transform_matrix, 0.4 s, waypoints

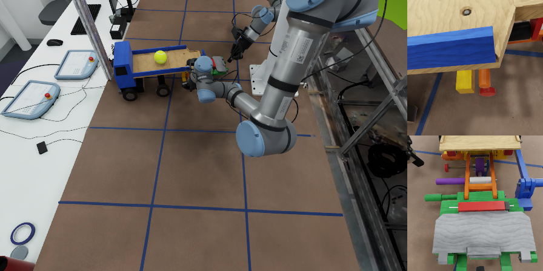R 266 -53 106, 55 13 -82, 22 -98 -1, 0. L 483 152 63, 25 -40 -88, -96 -22 -17, 0. Camera 379 1118 998, 2 -57 -82, -100 -3 0
right matrix: 0.804 0.215 0.555 0.266 0.174 -0.977 0.127 -0.053 0.569 -0.006 -0.822 0.106; gripper: 0.000
left matrix: 0.123 -0.961 0.247 0.483 -0.892 -0.216 -0.397 0.152 0.435 -0.171 -0.884 0.063; gripper: 0.000

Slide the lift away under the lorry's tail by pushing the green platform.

right matrix: 0.803 0.215 0.556 0.266 0.175 -0.977 0.125 -0.053 0.569 -0.003 -0.822 0.081
left matrix: 0.123 -0.961 0.247 0.483 -0.892 -0.216 -0.397 0.151 0.435 -0.172 -0.884 0.063
